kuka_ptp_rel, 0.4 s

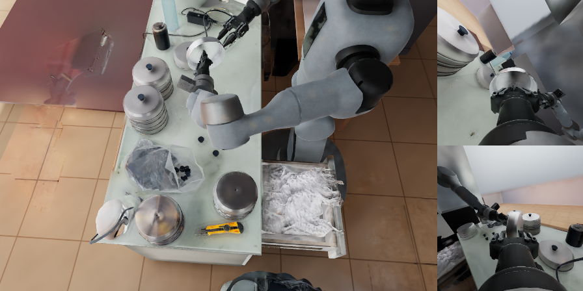R joints -114 38 56 128 51 -18 -31, 366 -195 214, 64 69 -33, 68 -71 -17, 43. L joints 155 65 -72 -92 -146 -5 39, 435 -168 183, 8 -98 -19, -46 -21 86, 5. Camera 315 693 1059, 3 -46 -89, -100 -7 0

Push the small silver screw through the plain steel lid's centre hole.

R: PTP_REL {A1 0.05, A2 0.03, A3 -0.06, A4 0.04, A5 0.00, A6 -0.04, A7 -0.01}
R: GRIP(0.0)
L: PTP_REL {A1 -3.44, A2 -2.67, A3 2.37, A4 -3.59, A5 6.99, A6 -5.47, A7 -0.01}
L: GRIP(39.9)
